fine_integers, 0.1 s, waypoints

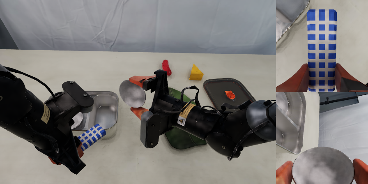R 318 -5 151, 63 75 -20, 28 2 96, 78. L 186 126 123, 17 -18 -97, -71 -70 1, 33. Camera -7 -6 485, 71 -1 -70, 1 -100 2
31800,-483,15113,9592,20014,17591,7774,18573,12610,12303,27916,-11622,3382,3319

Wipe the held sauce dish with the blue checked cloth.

31796,-484,15137,9517,20013,17551,6544,21042,9662,16509,27882,-11793,3209,1994
